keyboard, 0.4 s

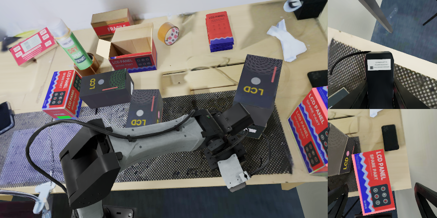R 377 398 234, 6 89 45, 99 -1 -11, 98. L 94 649 157, 38 90 -21, -89 30 -33, 32. Camera 705, -15 86 49, 98 18 0

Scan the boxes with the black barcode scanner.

L> a42 f8 w13 k4 q8 j6 x32
